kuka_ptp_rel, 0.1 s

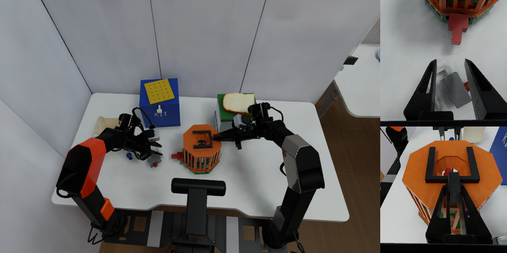R joints 16 108 -77 25 72 -56, 296 -76 186, -11 96 -27, 99 11 0, 12. L joints -14 97 -56 24 -40 56, 277 156 86, 15 -70 -70, -98 -22 0, 35. Camera -150 5 933, 55 3 -84, 6 -100 0

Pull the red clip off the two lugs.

R: GRIP(0.0)
L: PTP_REL {A1 -0.63, A2 0.45, A3 0.03, A4 -0.21, A5 -0.14, A6 0.53}
L: GRIP(35.7)
